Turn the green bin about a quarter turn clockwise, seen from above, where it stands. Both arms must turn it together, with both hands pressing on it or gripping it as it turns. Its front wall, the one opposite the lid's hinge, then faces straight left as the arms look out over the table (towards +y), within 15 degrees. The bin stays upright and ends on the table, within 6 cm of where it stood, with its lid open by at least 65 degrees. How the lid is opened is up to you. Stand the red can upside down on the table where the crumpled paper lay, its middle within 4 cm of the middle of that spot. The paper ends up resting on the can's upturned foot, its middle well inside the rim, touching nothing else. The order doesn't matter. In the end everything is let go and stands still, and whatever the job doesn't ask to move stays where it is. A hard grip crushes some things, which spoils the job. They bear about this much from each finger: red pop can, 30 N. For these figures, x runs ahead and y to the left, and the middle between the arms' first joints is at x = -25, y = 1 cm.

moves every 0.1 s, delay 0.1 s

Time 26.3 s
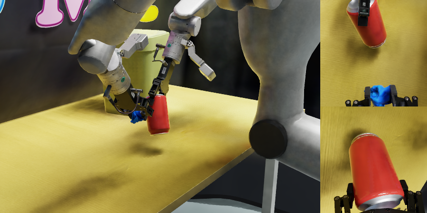C517 R493593538465586463479455413067e563492610 L486587501526573563593499462030e504485413

R502507481514490507500
R502507480513491506500
R502506485509494503500e488508489
R502505488507495502500e492512493
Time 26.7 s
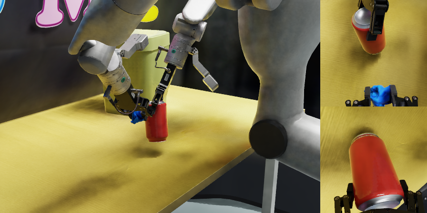C517 R493595533461588474492469405067e557490604 L485586501526573563593500462030e505486413

R501505487505496501500
R501504487505497501500
R500502490505498501500
R500502491504497501500e496513497
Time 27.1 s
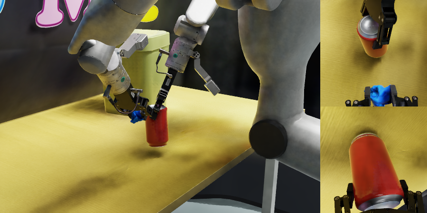C517 R494597529461590480498478403067e554494601 L485586501526573563593500462030e505486413

R499501494503498501500e499517503
R502503493501499500500
R501502493502499500500
R500502493503499501500
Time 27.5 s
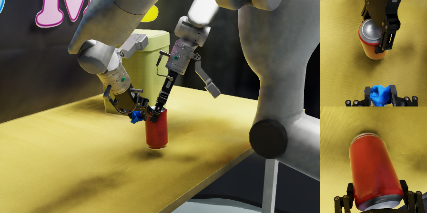C517 R493598527460590484501482402067e553497600 L485586501526573563593500462030e505486413

R500501494e498511499
R500500497e501511503
R501501498
R500500499
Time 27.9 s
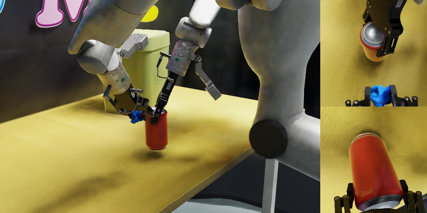C517 R493598526460590485501484401067e552500599 L485586501526573563593500462029e505486413

hold
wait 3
R500505500
R500511500
R501513500
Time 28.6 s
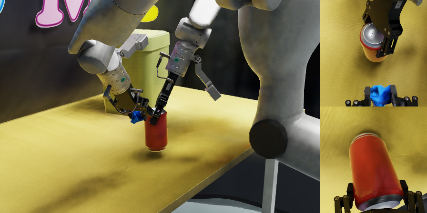C517 R493600526459590485501484401067e552502599 L485586501526573563593500462029e505486413

R502512499e502522504
R501509499e504523506
R503508498
R501504499500500499514
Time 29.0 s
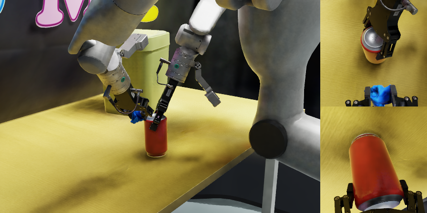C517 R493603525459590485501484401067e552507600 L485586501526573563593500462029e505486413

R501503501
R502502501e501505501
R502501500
hold
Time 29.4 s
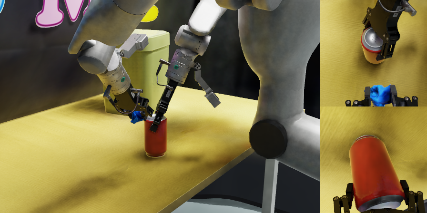C517 R493604526460590485501484401070e552508600 L485586501526573563593500462029e505486413

hold
R501496499
R500492500
R499480501
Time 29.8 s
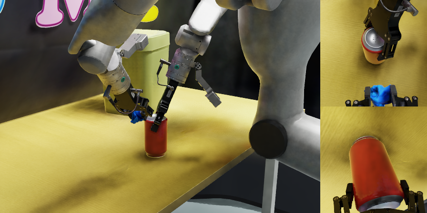C517 R494603525460591485501484401070e553508601 L485586501526573563593500462029e505486413

R499470502e508498511
R498464509497504500500e514499518
R500466514493508498500
R500478513496506499500
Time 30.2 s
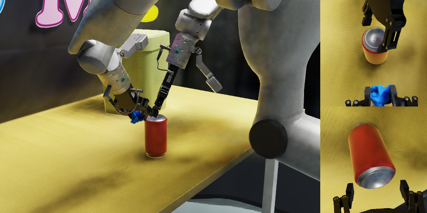C517 R494590528462591483496480402070e557506606 L485586501526573563593500462029e505486413

R499480518495508499500
R502478524491512497500
R499482523493510498500
R500482523493510498500e522504519
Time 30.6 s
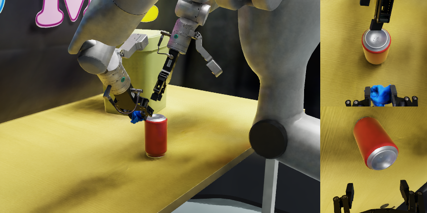C517 R495584534462590480485472405070e563504612 L485586501526573563593500462029e505486413

R503478525491512496500e527504521
R501484522493510497500
R501484522493510498500
R503480525490513496500
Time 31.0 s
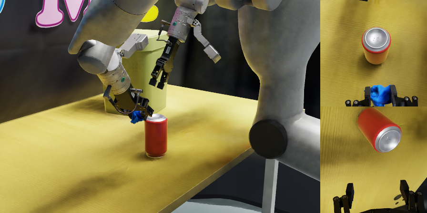C517 R496576542463590474469462413070e573505619 L485586501526573563593500462029e505486413

R500484522493511498500
R500483524493511498500
R503480526490513496500 Le503504497
R500484523494510498500 Le503504497
